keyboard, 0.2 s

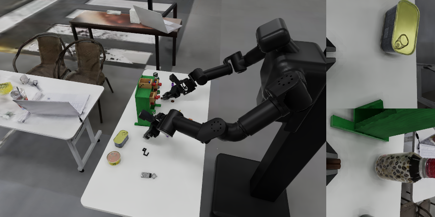R 15 1014 1190, -80 60 8, 11 0 99, 16. L -99 1008 819, -56 82 13, 24 1 97, 9. Camera 1042, 0 69 73, 100 0 0

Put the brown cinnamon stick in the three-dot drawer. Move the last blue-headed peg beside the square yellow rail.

R> d11 r12 s5 x16 L> d24 r10 w12 k1 e5 l1 x9
